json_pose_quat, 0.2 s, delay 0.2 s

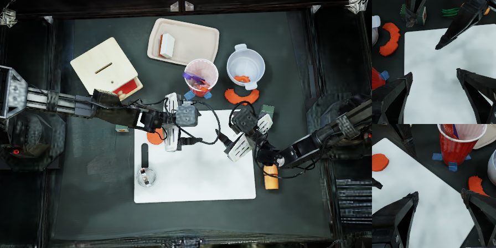R 5 -116 111, 60 54 -59, 68 -74 2, 62. L -5 -36 120, 0 -76 -65, -100 3 -3, 62. Camera -227 -4 1053, 24 0 -97, -4 -100 -1
{"right": {"position": [0.005, -0.116, 0.111], "rotation": [0.157, -0.829, -0.327, -0.427], "gripper": 0.062}, "left": {"position": [-0.005, -0.036, 0.120], "rotation": [0.291, 0.628, -0.655, 0.302], "gripper": 0.062}}

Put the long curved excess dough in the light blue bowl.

{"right": {"position": [0.028, -0.127, 0.088], "rotation": [0.138, -0.849, -0.298, -0.414], "gripper": 0.050}, "left": {"position": [-0.013, -0.026, 0.118], "rotation": [0.264, 0.671, -0.621, 0.306], "gripper": 0.040}}
